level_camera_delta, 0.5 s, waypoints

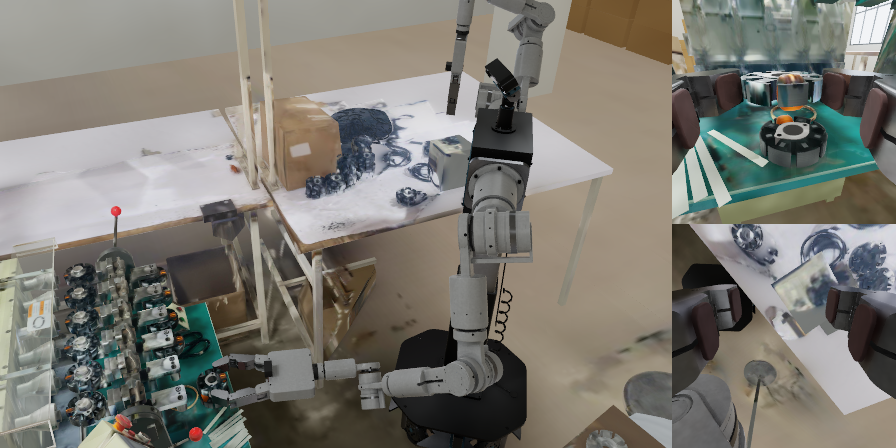R 450 917 2150, -2 100 1, 26 -1 96, 101. L -346 1313 1129, -99 0 -14, -14 3 99, 69. Base. Head 20 36. Camera 1394, 0 56 83, 100 0 0

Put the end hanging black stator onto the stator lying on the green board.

R500500500 L509512514501499501482 B500500500 E500500
